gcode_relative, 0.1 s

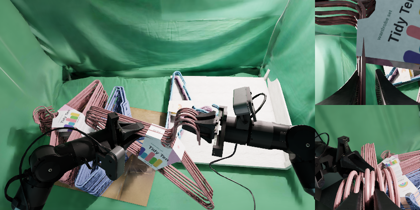R 222 -29 490, 23 97 -11, 86 -25 -44, 9. L 231 96 434, 49 -78 -38, -38 20 -90, 16. Camera 2 3 910, 54 8 -84, 3 -100 -8

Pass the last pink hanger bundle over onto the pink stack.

T1 G91 G1 X0.3 Y0.0 Z0.6 A0.3 B-0.1 C-0.1 S46.1
T2 G91 G1 X0.0 Y0.0 Z0.0 A0.0 B0.0 C0.0 S0.0
